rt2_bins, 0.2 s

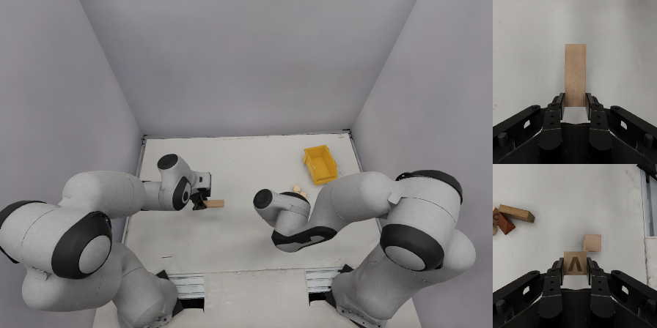R 237 -144 83, 3 -37 -93, -100 -4 -1, 28. L 344 204 131, 2 -23 -97, -100 0 -2, 28. Camera -151 49 1168, 55 -2 -84, -3 -100 1

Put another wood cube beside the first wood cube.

0 121 130 120 128 128 125 255 128 128 128 128 128 128 255
